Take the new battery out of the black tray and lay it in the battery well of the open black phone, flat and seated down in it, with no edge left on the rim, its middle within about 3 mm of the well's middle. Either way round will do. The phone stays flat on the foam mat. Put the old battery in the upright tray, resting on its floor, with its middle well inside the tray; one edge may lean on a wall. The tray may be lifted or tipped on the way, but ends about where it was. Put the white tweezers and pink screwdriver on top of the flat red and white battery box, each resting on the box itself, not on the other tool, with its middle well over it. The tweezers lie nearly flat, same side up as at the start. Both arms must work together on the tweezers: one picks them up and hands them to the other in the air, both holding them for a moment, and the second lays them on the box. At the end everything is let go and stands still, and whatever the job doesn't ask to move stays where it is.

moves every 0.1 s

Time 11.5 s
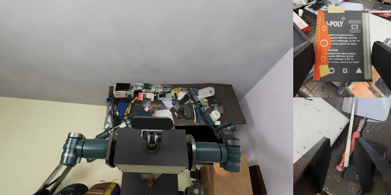C558 R560803400484597516576502565025e627767335 L511800396566561544557497418062e394780323

R517519489500514494500 L518500468497547502490
R506517496500504498500 L518503470498548502490e474453573
R501509499 L514507476499542501490e502466552
R501503499 L516506478498537500490
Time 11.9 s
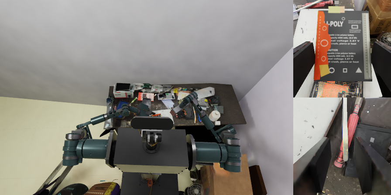C558 R563808398488598516581500559025e627769331 L517801382578562497501494400062e383766348

L510509490499520500490
L505512499500506500490e518513491
L501509499e513517484
L503501498
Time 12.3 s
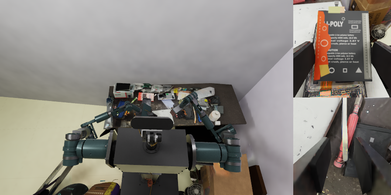C558 R563808398488598516581500559025e628769331 L519806380575563482483493402062e390766350

hold
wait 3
L499503502500499499490
L499506504501497499490
L499507503e509515482
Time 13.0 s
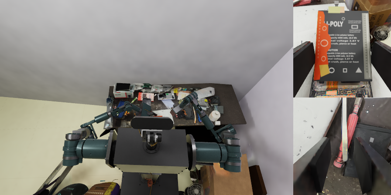C558 R563808398488598516581500559025e628769331 L519807382576563485485494401062e390767348

L500508499e514517480
L502505499
L501504500
L500502500e506505494
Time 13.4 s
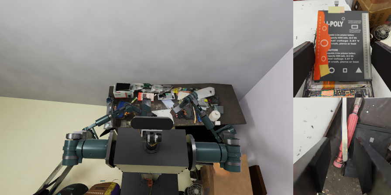C558 R563808398488598516581500559025e628769331 L519809381577562485486494401062e393771343

Le505505494
hold
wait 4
L499500501
L497500502
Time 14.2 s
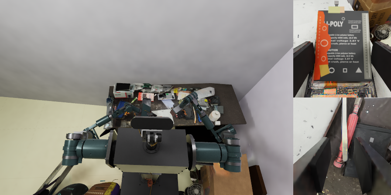C558 R563808398488598516581500559025e628769331 L519809382577563485486494401062e394772342

L497501502502500501490
L498501502503500501490e505507490
L499501501504499501490e507509486
L501501499505498501490
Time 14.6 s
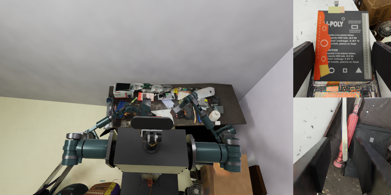C558 R563808398488598516581500559025e628769331 L518810383576565489487499401062e395774339

L500502498504499503490
L500502499503500504490
L501501500502500506490e514504497
L501501499501500508490e519504498
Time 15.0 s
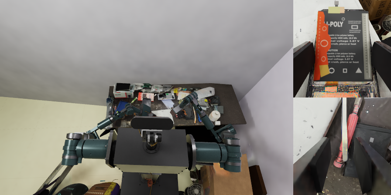C558 R563808398488598516581500559025e628769331 L518811382570571493487503401062e398775338

L502500499501499507490
L501500500501500506490
hold
Le506503496
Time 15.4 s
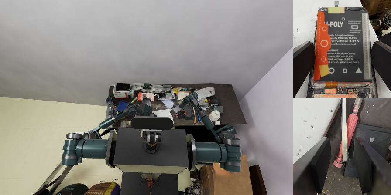C558 R563808398488598516581500559025e628769331 L518811382566575494487503401062e402775339

Le505503494
hold
hold
hold
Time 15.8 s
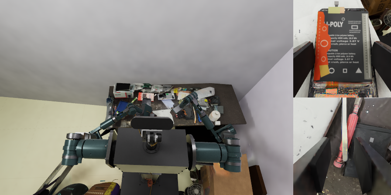C558 R563808398488598516581500559025e628769331 L518811382566575494487503401062e403776338

hold
L500500501
L499501501500500499490
L498501501
L498501501499499498490e504505490
L498501501e505506489
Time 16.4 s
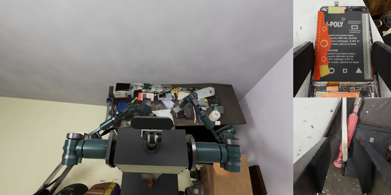C558 R563808398488598516581500559025e628769331 L518811383567574494488503401062e403777336

L498501501
L498501501500500499490
L498500501
hold
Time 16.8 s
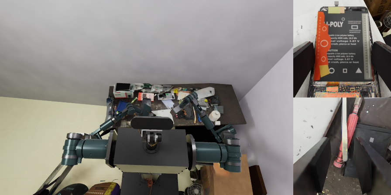C558 R563808398488598516581500559025e628769331 L517811383568573494488503401062e403777335

hold
hold
hold
L500500500500500499514
L500501500500500499511
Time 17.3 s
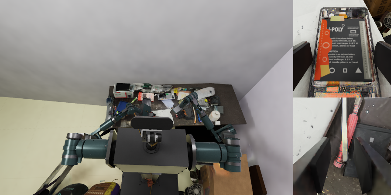C558 R563808398488598516581500559025e628769331 L517811383568573494488503401069e403777335

hold
hold
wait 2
R502505499500499500500 L499494500
R505510499 L499488500
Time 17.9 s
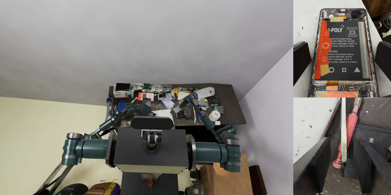C558 R563809398488598517581499559025e628769330 L517810383569572493488503401073e403777335

R505512499499499500500 L495476506500501501500
R502512499 L491467512500501503500
R500506499 L486465528501502505500
L483468539500503507500
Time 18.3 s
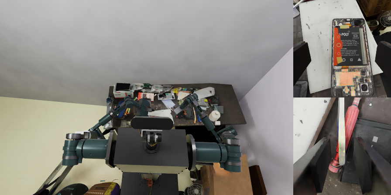C558 R564813398488598516580500560025e629770329 L512798390564576491485501401073e403771345

L482470546501503508500
L483471544501503508500
L490481538501502506500e513472531
L498489533501502505500e515477523
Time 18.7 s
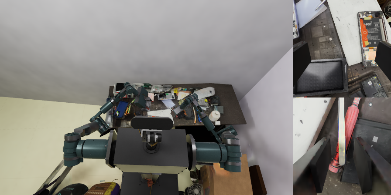C558 R564813398488598516580500560025e629770329 L507788406556582491481502402073e407759359

L504499520
Re504497503 L508504512
Re504496503 L505504504
hold
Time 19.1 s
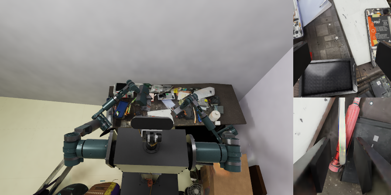C558 R564813397488598516580500560025e630769329 L509790411553584489480500402073e412756363

hold
hold
R500500500500500500476
R500501500500500500476
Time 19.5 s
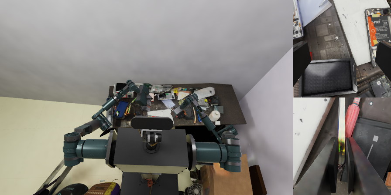C558 R564813397488598516580500560007e630769329 L509790411553584489480500402073e412756363

R500500500500500500494
R500500500500500500494
R501500500500500500494
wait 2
R500494500
R500488500
R496477502500498500494
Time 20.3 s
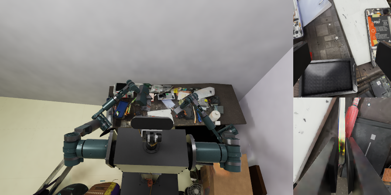C558 R565810397489598515580500560007e630768331 L509790411553584489480500402073e412756363

R492468503501496501494
R477474507503487504494
R465485510504479506494
R454491511504473507494
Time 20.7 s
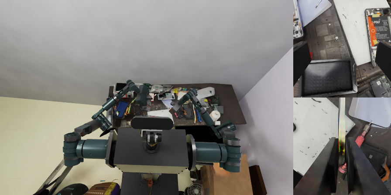C558 R554801401479596516563501577007e626765337 L509790411553584489480500402073e412756363

R447492513504469508494
R446493513504470508494
R448493512504473507494
R457493509503482505494
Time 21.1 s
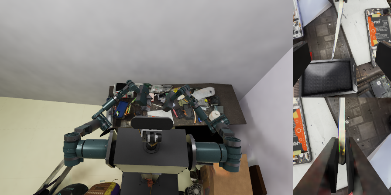C558 R532798407464593509526500596007e617761345 L509790411553584489480500402073e412756363

R465493508502490503494
R475495505501495501494
R482495503
R491497502
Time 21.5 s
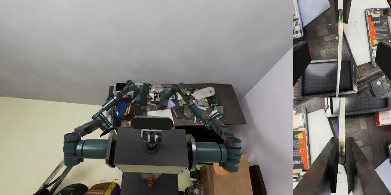C558 R523796409462592508520500598007e610759349 L509790411553584489480500402073e412756363

R497499500
hold
hold
hold
L499506502500501500460
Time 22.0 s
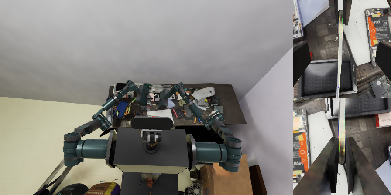C558 R522796409462592508520500598007e609759349 L509790411553584489479501402062e412756363

L498512503499503500460
L499513502499503500472
L500512501500501500487
L500506500500500500494
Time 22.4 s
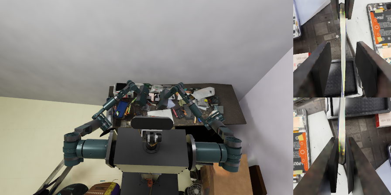C558 R522796409462592508520500598007e609759349 L509794412553584487477500403026e412756363

Le496497503
Le497497503
hold
hold
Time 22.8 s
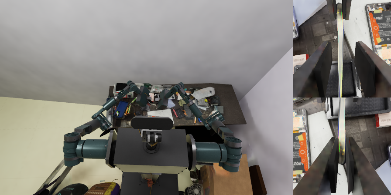C558 R522796409462592508520500598007e609759349 L509795411554583487476500403025e411755363

hold
hold
hold
L500500500500500500476
L500500500500500500476
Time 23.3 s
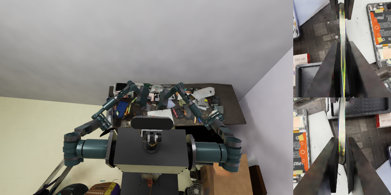C558 R522796409462592508519500598007e609759349 L509795412554583487476500403006e411755363

L499500500500500500495
L500500500500500500496
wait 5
R500500500500500500516
R500500501500500500516
R500500500500500500507
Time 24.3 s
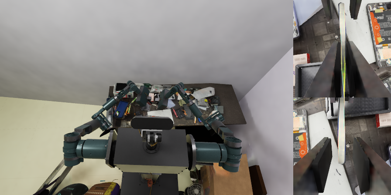C558 R522796409462592508520500598022e610759349 L509795412554583487476500403005e411755363

hold
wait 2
R507498500 L494499502
R513497499 L488499504
R530499500501508501500 L478500515501499499496
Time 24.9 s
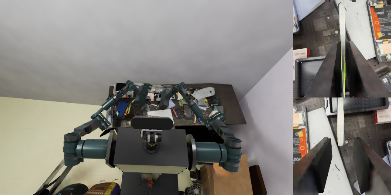C558 R526795409461592510522499598022e613760347 L506795413554583487476500403005e410755364

R544501501502517502500 L471502525501498499496
R549510503503531504500 L477507540503496497496
R546515504504542505500 L487511551504494496496
R545518501503544505500 L492512553504493496496
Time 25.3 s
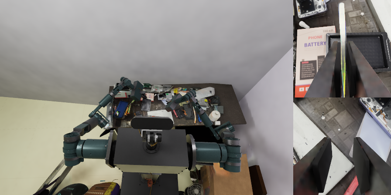C558 R545799410467588533567497575022e626769332 L498799432558581495483506402005e407752366

R543517501504544505500 L495511553504494495496
R534519501503535504500 L496514541503495496496
R525521499502526504500 L497516530502496498496
R514519499501515502500 L498516515
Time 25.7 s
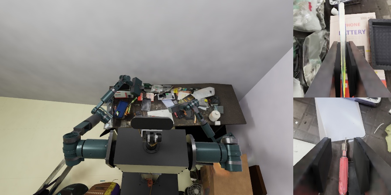C558 R559807410482585550594499535022e627776317 L496806447562579502490510401005e412746370

R504518498500504500500 L500514505
R500509500 L500508501
R500503499
hold
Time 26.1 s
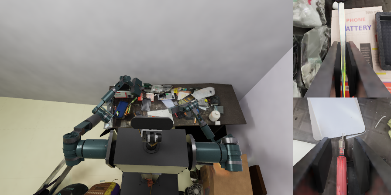C558 R560810411483585550594499533022e627777315 L497808448562579502490510401005e414745370

hold
L500504500
L500508500501499499496
L500508500
L500509499
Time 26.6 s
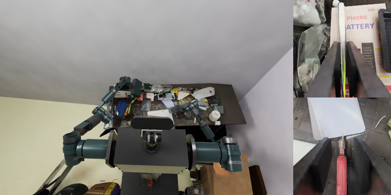C558 R560810411483585550594499533022e627777315 L497810448563578503491511401005e414746370

L500504500
hold
hold
hold
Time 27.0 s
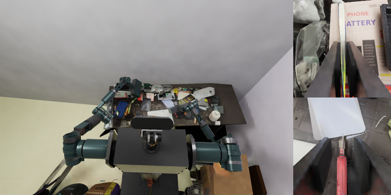C558 R560810411483585550594499533022e627777315 L497811448563578503491511401005e414746370

L500500500500500500514
L500500500500500500511
hold
hold
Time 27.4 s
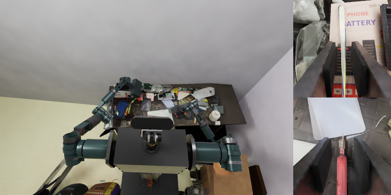C558 R560810411483585550594499533022e627777315 L497811448563578503491511401016e414747369

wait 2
R500503499 L500494498
R500507498 L500487497
R500510498 L498476490
R500512499 L495469482
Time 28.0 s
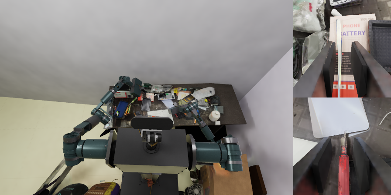C558 R559812410483585551594499534022e627777314 L497803445563578503491511401016e410749368

R500511500 L489468469500499501500
R500510499e505498501 L483467459499498502500
R500505499e506497503 L471476457497492504500
L461484459496486507500
